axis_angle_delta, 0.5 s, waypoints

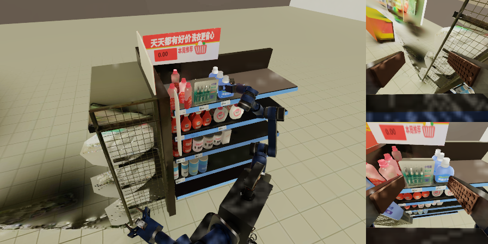R 358 -381 244, 71 -58 -39, -63 -77 0, 75. L 347 468 -88, 94 -1 -34, 10 -95 30, 75. Base. Head 0 2. Camera -121 667 847, 48 -61 -63, -79 -62 0

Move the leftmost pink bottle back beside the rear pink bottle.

right position: 0.0 0.0 0.0; rotation: 0.43 0.54 -0.72 0.1
left position: 0.0 0.0 0.0
base: 2.1 1.4 0.9
